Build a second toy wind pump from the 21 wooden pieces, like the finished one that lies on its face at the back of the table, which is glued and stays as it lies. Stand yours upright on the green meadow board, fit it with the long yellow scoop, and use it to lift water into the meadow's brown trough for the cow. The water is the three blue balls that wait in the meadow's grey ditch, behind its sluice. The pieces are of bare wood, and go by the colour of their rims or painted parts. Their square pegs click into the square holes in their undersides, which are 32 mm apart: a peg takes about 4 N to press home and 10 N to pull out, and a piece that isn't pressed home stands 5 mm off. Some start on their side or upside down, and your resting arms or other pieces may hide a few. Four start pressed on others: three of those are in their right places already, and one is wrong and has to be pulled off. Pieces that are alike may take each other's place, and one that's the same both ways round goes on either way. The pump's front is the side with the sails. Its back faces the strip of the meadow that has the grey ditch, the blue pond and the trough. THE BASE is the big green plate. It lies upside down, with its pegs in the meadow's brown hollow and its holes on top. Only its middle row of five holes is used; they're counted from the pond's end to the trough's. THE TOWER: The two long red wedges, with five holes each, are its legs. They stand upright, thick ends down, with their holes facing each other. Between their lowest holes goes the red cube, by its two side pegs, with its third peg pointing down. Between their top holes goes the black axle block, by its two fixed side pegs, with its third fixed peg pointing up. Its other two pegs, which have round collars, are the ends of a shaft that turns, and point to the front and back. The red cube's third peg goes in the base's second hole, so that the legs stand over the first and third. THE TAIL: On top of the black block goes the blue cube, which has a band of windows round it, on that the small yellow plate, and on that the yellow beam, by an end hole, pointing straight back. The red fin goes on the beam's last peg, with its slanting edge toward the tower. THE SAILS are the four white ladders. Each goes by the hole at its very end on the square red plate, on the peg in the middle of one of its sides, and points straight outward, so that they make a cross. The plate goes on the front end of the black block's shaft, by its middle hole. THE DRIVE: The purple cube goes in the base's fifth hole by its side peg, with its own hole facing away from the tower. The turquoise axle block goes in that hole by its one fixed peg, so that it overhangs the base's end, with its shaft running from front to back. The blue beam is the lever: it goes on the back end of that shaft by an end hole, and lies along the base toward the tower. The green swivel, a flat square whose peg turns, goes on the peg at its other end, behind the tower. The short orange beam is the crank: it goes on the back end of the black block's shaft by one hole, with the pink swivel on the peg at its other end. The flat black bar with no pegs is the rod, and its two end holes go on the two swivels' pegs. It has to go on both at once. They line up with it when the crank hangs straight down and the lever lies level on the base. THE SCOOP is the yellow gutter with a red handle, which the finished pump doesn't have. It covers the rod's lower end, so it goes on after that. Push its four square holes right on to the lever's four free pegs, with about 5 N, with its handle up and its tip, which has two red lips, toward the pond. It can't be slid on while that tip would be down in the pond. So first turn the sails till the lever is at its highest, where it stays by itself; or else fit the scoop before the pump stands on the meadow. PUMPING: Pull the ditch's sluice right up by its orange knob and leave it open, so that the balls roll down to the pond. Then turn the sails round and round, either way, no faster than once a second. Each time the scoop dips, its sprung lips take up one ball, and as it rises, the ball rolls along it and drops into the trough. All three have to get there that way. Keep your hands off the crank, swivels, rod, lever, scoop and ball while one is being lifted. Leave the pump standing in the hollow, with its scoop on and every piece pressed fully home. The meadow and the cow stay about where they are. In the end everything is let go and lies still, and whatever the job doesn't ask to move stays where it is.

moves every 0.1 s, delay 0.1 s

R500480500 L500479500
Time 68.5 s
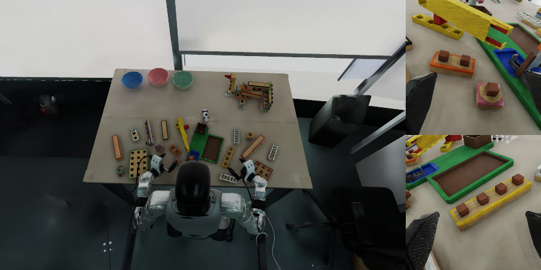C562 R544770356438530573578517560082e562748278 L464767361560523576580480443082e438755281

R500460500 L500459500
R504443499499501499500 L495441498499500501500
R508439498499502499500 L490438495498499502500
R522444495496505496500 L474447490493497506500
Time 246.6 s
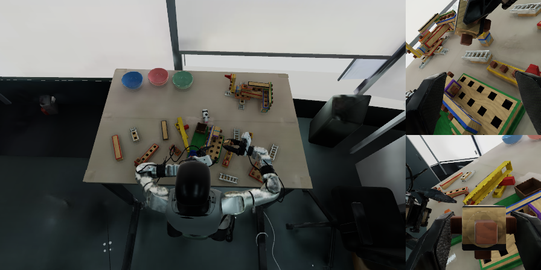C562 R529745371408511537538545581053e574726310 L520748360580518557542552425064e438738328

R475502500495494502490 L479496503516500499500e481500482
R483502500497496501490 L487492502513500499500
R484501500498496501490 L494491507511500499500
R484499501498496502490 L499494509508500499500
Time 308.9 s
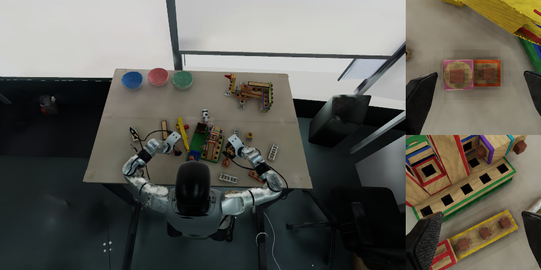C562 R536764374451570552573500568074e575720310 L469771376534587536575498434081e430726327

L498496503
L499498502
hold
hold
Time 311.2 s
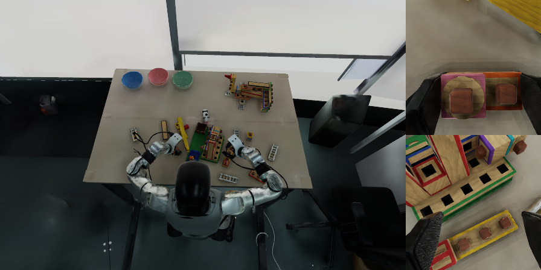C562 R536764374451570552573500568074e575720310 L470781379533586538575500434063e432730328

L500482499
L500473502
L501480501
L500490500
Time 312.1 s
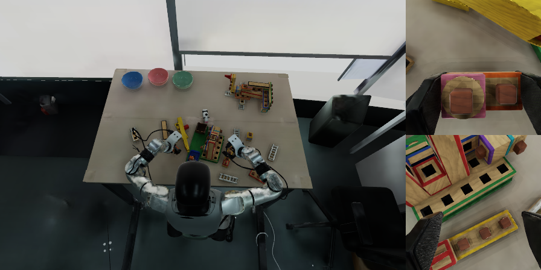C562 R536764374451570552573500568074e575720310 L469774379533587538575501434063e431727329

L500498501
hold
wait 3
L485498500500498500490
L470496501500496500490
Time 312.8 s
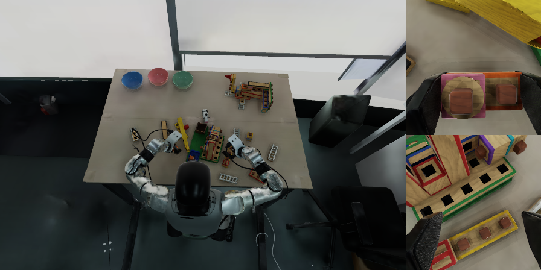C562 R536764374451570552573500568074e575720310 L468774379533587538575500434063e430727328

L476497501500497500490
L475499501500497500490
L468499500499496500490
L462498500500495501490
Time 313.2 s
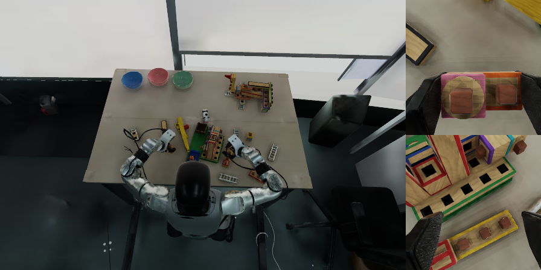C562 R536764374451570552573500568074e575720310 L458771380532586539578499438063e427724325

L461499500500495501490
L461500500499495500490
L461500501499494500490
L462504500499495501490
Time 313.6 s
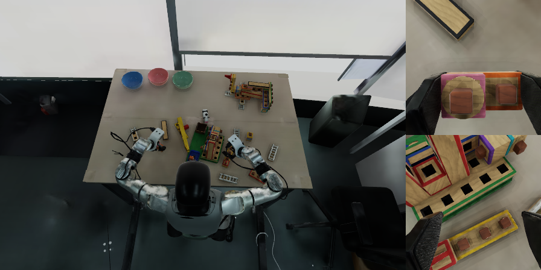C562 R536764374451570552573500568074e575720310 L445770381530586541582498443063e424721321

L466507500500495501490
L469509499500496501490
L474508499499496501490
L480505499
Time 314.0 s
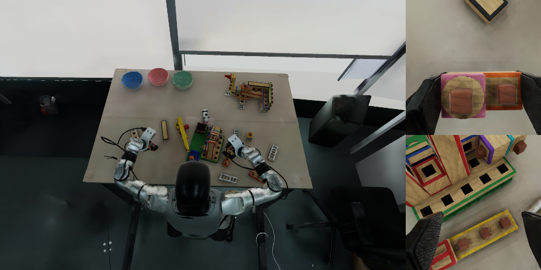C562 R536764374451570552573500568074e575720310 L436771382529585543584498447063e423720320

L487509498
L493512498
L495513498
L496513498
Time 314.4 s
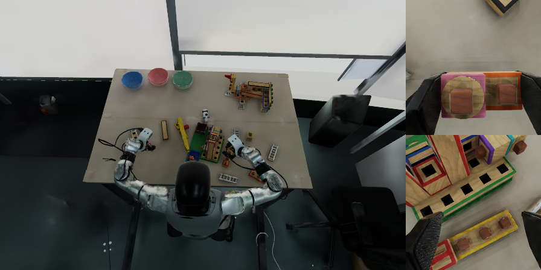C562 R536764374451570552573500568074e575720310 L434773382529586543585498448063e423721320

L495513498
L495513498
L495513498
L495509498
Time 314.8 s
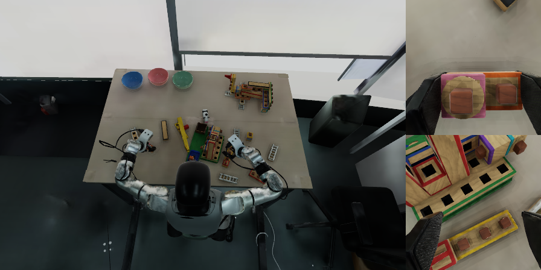C562 R536764374451570552573500568074e575720310 L434776382529585543585498447063e423723320

L495507497
L495505497
L496505497
L496504497
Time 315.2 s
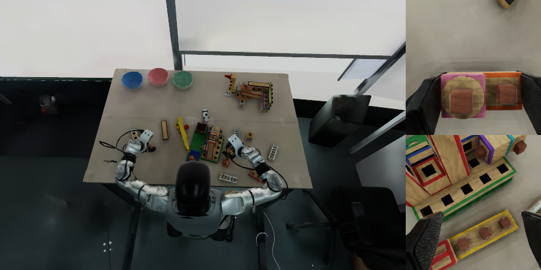C562 R536764374451570552573500568074e575720310 L434777382529586543585498448063e424723320

L496504497
L497504498
L497502499
L498501499
hold
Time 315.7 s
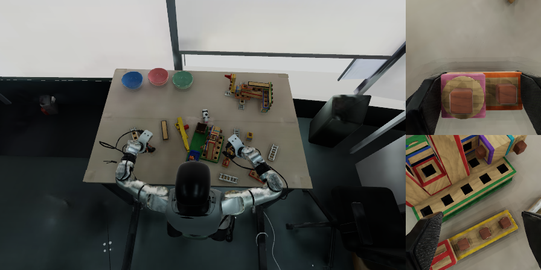C562 R536764374451570552573500568074e575720310 L433778382527586543585499448063e424723320

hold
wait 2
L499502500
L499505500
L499506500501500501490
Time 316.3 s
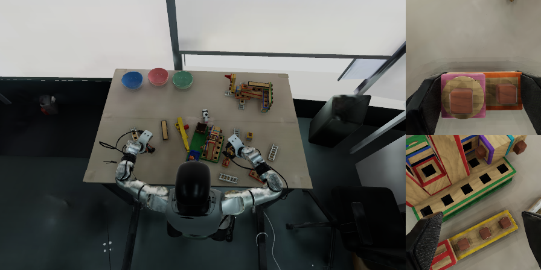C562 R536764374451570552573500568074e575720310 L432779381527586543586499448063e424724320

L499507500
L500506501
L500506501
L500507500
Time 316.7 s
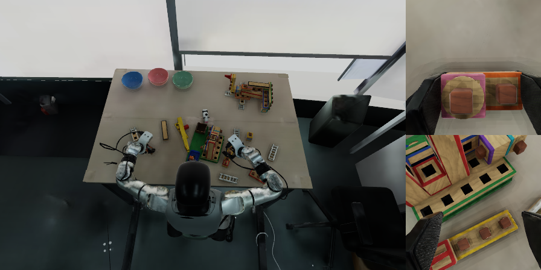C562 R536764374451570552573500568074e575720310 L432781381527586543585499448063e424725320

L500507500
L500500500
L500500500
hold
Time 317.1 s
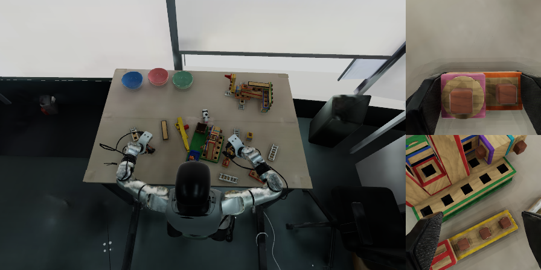C562 R536764374451570552573500568074e575720310 L432781382527586544586500448063e424725320

hold
hold
hold
L501500500501500500519
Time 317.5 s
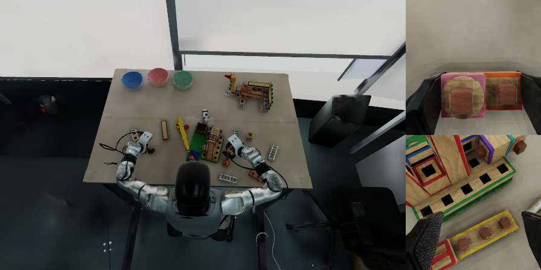C562 R536764374451570552573500568074e575720310 L432781382526586544585500448063e424725320

L501500500501500500519
L501500500500500499516
hold
hold
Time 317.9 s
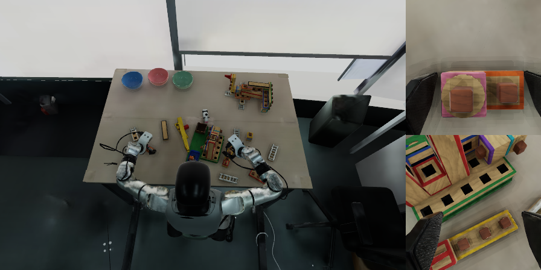C562 R536764374451570552573500568074e575720310 L432781382527586543585500448081e424725320

hold
hold
L498488497
L496477494
L501464494501507503500
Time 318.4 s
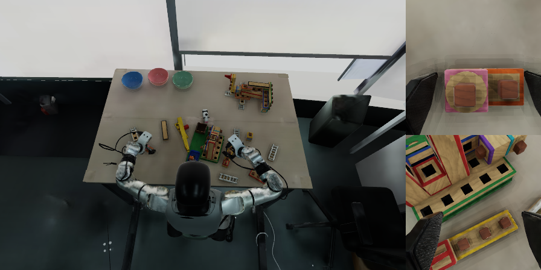C562 R536764374451570552573500568074e575720310 L430778381525586544586501449081e423723319

L507458497502514506500
L509461499502518509500
L508470498501519511500
L508477498500520512500
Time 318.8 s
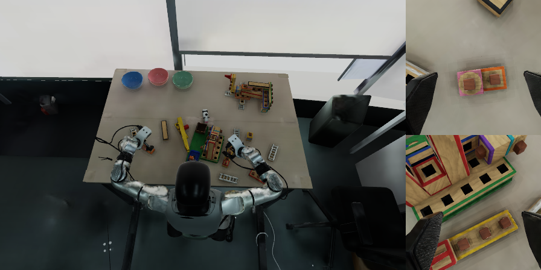C562 R536764374451570552573500568074e575720310 L433763381527586543575509434081e421716318

L506479499500520512500
L505484499500520513500
L504487498500520513500
L504492497499520514472
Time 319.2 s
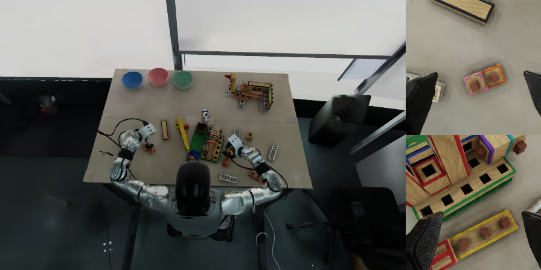C562 R536764374451570552573500568074e575720310 L436755381525589538554519418081e422712319

L504495498499519514472
L503498497498519514484
L504500497498519514500
L502500497498519514500
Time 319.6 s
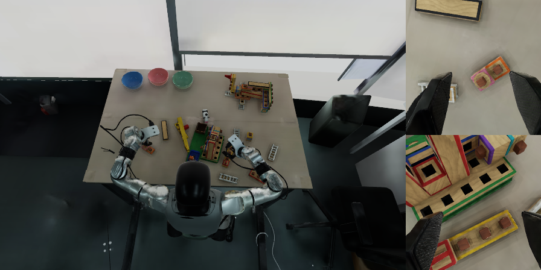C562 R536764374451570552573500568074e575720310 L437753380519593533531526408054e423711320

L502501497498519515500
L501500497497519516500
L500500496497518516500
L498500496497517516500
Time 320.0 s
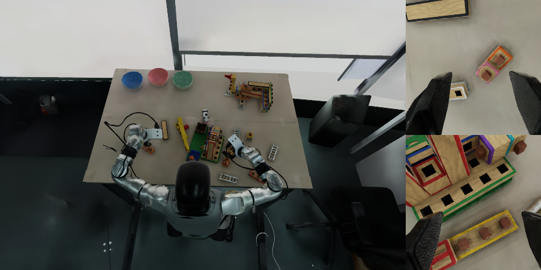C562 R536764374451570552573500568074e575720310 L437753379509596528505527404054e424710321

L497501496497517517500
L496502497496516518500
L495504497496516518500
L494507498496515518500
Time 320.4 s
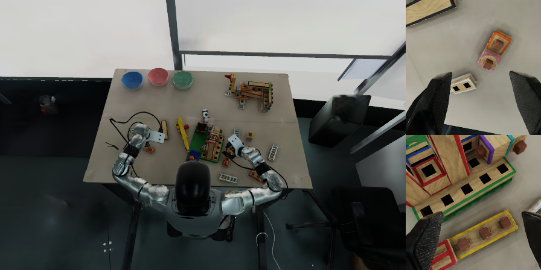C562 R536764374451570552573500568074e575720310 L436753378495597524481523404054e424709322

L493508498497514519500
L492511499497514520500
L491513499497513520500
L490516500497513520500
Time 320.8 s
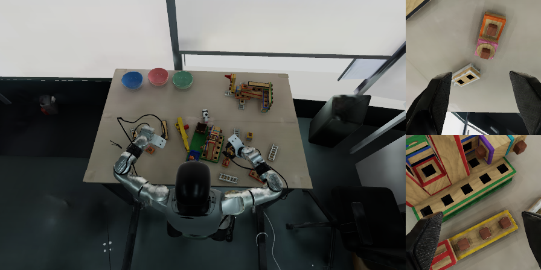C562 R536764374451570552573500568074e575720310 L434757377477594523461513409054e425710324

L489519500497512520500
L490520501498509515500
L493519502499506510500
L494516502500503505500
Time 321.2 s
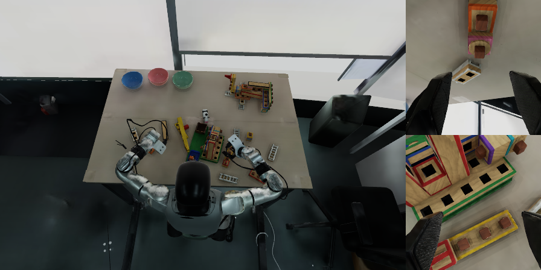C562 R536764374451570552573500568074e575720310 L431764377463590525449503414054e426712326

L496513502500502504500
L495509502500501503500
L496508503500501503500
L496508502
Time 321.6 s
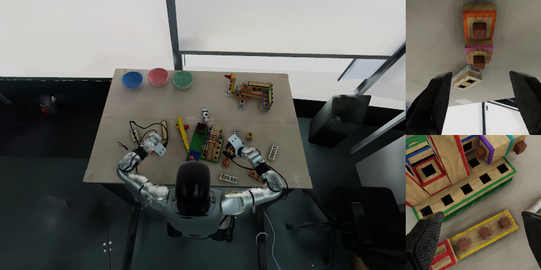C562 R536764374451570552573500568074e575720310 L430768378461588525448501415054e427714326

L497509502500501503500
L497508501
L497505502
L497503501
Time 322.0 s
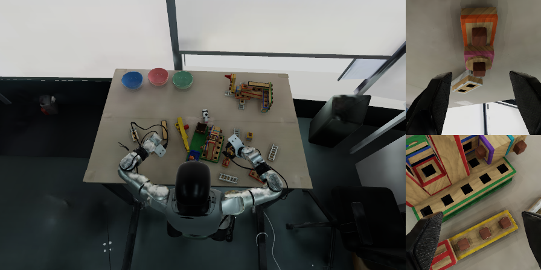C562 R536764374451570552573500568074e575720310 L429771378460588525447500415054e427715327

L498501501
hold
hold
hold
L496511504500499502500
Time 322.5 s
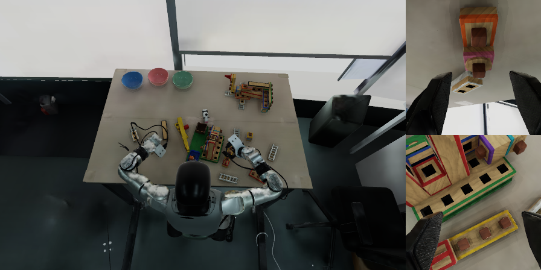C562 R536764374451570552573500568074e575720310 L429771378459588526447500415054e428716327

L493521506
L491523506501499502500
L490519505
L494515504
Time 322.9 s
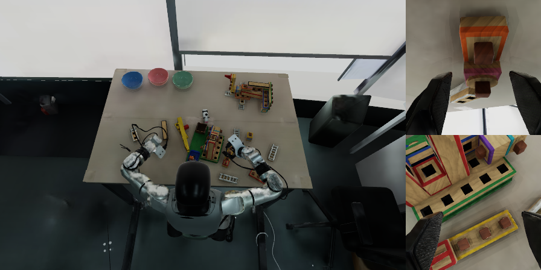C562 R536764374451570552573500568074e575720310 L427778380458587526447499415054e430719329

L495512503
L497506501
L498502500
L499500500499500501460
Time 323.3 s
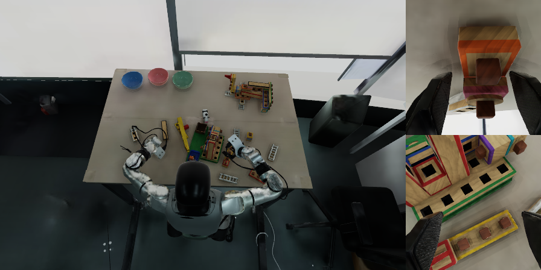C562 R536764374451570552573500568074e575720310 L426781380457587526447500415054e431721330

L499500500499500501460
L499500500500500501460
L500500500500500500470
L500500500500500500470
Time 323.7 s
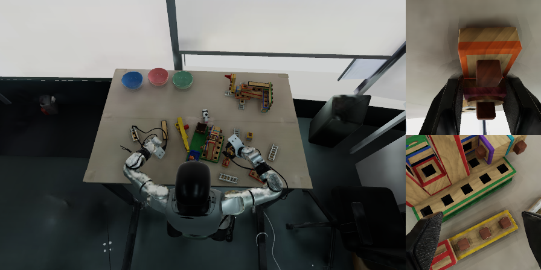C562 R536764374451570552573500568074e575720310 L426781381457586526448499415031e431721330

L500500500500499500470
L501494500
L501489500
L501481500
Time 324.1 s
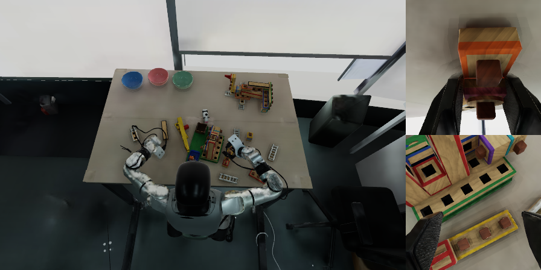C562 R536764374451570552573500568074e575720310 L425780381456586526448499414031e430720330

L501477500
L503484500
L504494500
L503499500
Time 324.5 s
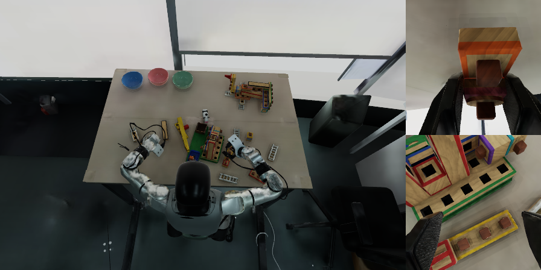C562 R536764374451570552573500568074e575720310 L425774381455586526448499415031e429717329

L502499500
L502499500
L502499501
hold
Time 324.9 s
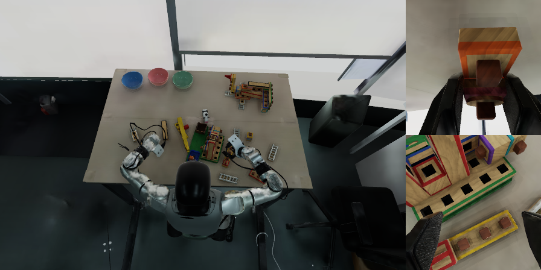C562 R536764374451570552573500568074e575720310 L425774380456586526448499415031e429717329

hold
hold
hold
R498497499502497503466 L513496500497499493490
R496494497504495507466 L526492500495498486490
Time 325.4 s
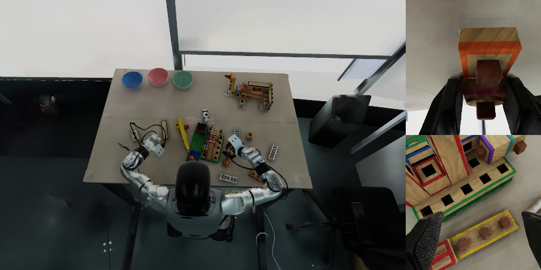C562 R536764374450569552573501569063e575720310 L427773381458587525448499414031e430717329

R495491496506493509478 L534490500493497481490
R495489498507493509494 L535490500492497479490
R494488498507492510500 L536489500491497478490
R494488498507492510500 L536488499492496478490
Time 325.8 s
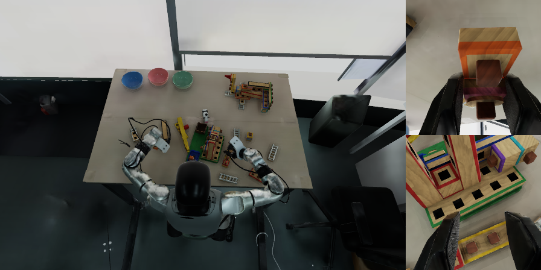C562 R534762372438560551566505575042e576721307 L439769380478597515451503413031e432715331

R495488498507492510500 L536488499492496479490
R495488497507492510500 L537487500492496479490
R494489497507493510500 L537487501492497478490
R494489496506493509500 L536486501492496478490
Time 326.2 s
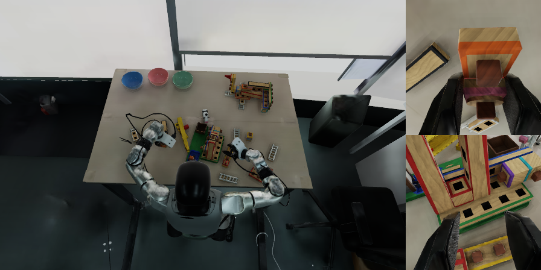C562 R532758371427548549559507581042e576723306 L452765380502600503456504410031e436715334

R494489496506492510500 L536486501492496478490
R495490496506492510500 L536485501493496478490
R495491496507493510500 L536485501493496478490
R496490496507493509500 L536485501493496478490
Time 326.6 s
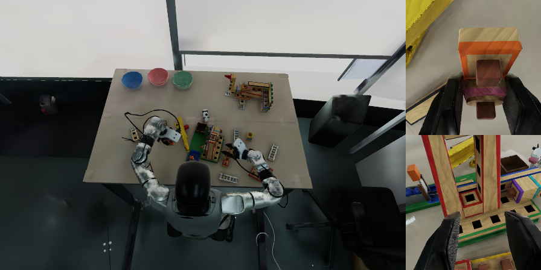C562 R530755370418535545550507586042e575726305 L464761379527596493462504408031e441716337

R495490496506492509500 L537485501493496478490
R495490496506492510500 L536484501493496479490
R495491496506493510500 L536484501492497479490e517499508
R495490496506493510500 L536485501492496479490
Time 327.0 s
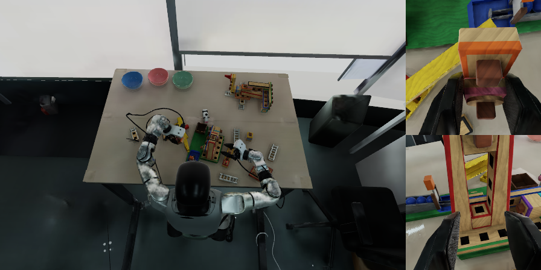C562 R527752368411522539541506591042e574730306 L478756379551585485466504406031e446717340

R495491495506493510500 L535485501492496479490
R495490495505493510500 L536486501492496479490
R494489496506493510500 L535486501492496479490
R494490497505494509500 L530487501493496482490
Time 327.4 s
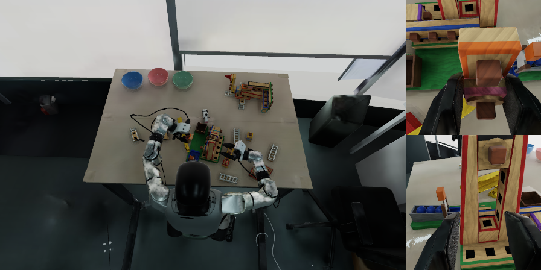C562 R525750366406509532532504595042e572733307 L491751379571568480471502404031e452719342

R494492498504495507500 L524490501495497486490
R494494499503497505500 L521493500497498490490
R493495500502498503500 L517495499498499493490
R493496500501498502500 L516496498498500495490
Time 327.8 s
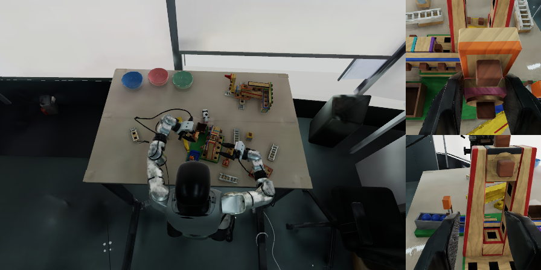C562 R523748366404502528528502596042e570735308 L498749379580557479475500403031e455720342

R493497500 L514497498499500496490
R493498499500498502500 L512498498
R493499499 L510498498499500498490
R493499499 L510498498499500498490
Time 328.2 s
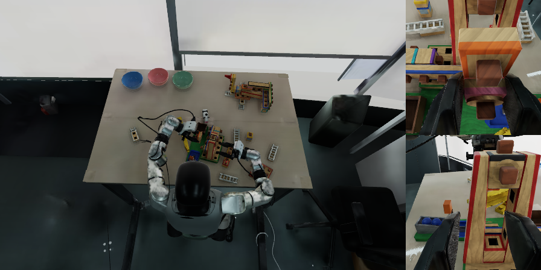C562 R521747366404500527527502596042e570736309 L502748378582554479475499403031e456721342

R494499499501499501500 L511498498499500497490
R494500499 L510498497
R496499499 L506499498
R497500499 L504499498
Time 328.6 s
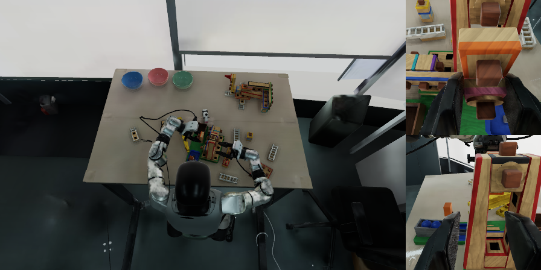C562 R520747366404499526526501596042e569737309 L505747378583552479476499403031e456721342

R498500499 L502499499
R498499499 L502499499
L502500499
hold
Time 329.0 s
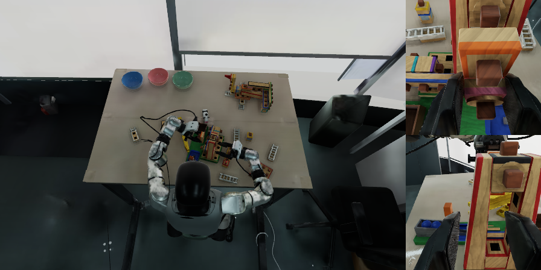C562 R520747366403499526526501597042e569737309 L505747378583551479476499403031e456721342

hold
hold
hold
hold
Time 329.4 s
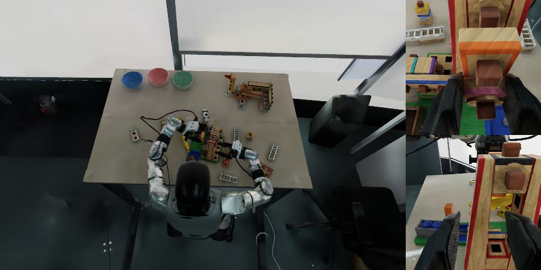C562 R520747366403499526526501597042e569737310 L505747378583551478475499403031e456721342

hold
R493500502
R487500503
R484500503
R487501501
